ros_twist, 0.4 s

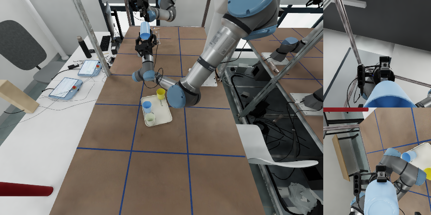R 528 93 552, -11 84 -53, -25 -54 -80, 88. L 520 154 515, 11 -85 52, -96 4 27, 76. Camera 377 1052 914, 3 -58 -82, -100 -4 -1

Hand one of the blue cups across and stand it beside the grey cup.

right_twist: {linear: {x: 0.000, y: 0.003, z: -0.002}, angular: {x: 0.00, y: 0.00, z: 0.00}}
right_gripper: {position: 0.088}
left_twist: {linear: {x: 0.000, y: -0.001, z: 0.002}, angular: {x: 0.00, y: 0.00, z: 0.01}}
left_gripper: {position: 0.036}
